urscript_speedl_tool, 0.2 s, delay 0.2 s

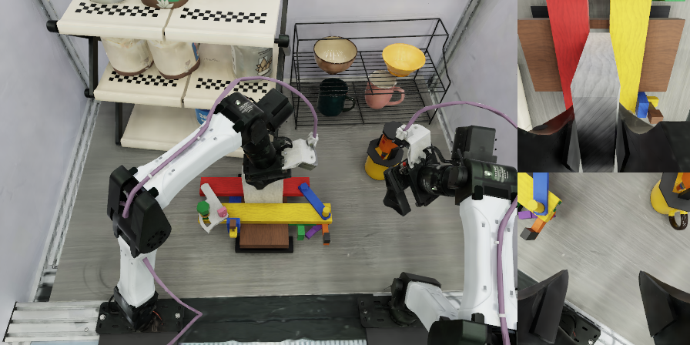R 300 728 408, -39 74 54, 81 0 59, 75. L 1 767 461, 33 94 2, -1 2 -100, 28. Camera 953, -1 85 53, 100 1 0

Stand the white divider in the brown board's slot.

speedl(in_tool([0.000, 0.000, 0.000, 0.00, 0.00, 0.00]), a=5) # right
rq_move(68) # right
speedl(in_tool([0.002, -0.001, 0.004, 0.00, 0.00, 0.00]), a=5) # left
rq_move(255) # left
